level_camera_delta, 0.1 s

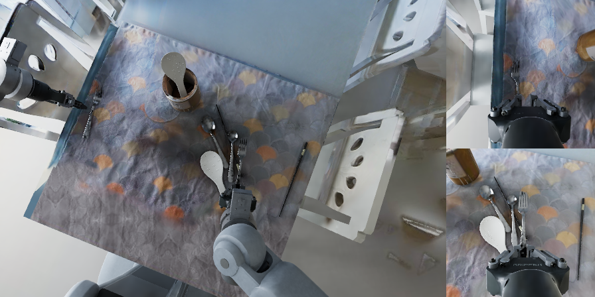R 40 827 0, 5 91 41, 99 0 -13, 13. L -412 817 228, 31 95 -1, 91 -30 -30, 18. Camera 893, 0 99 13, 100 0 0

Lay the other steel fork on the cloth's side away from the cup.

R518501499501512500487 L534502490501493502501
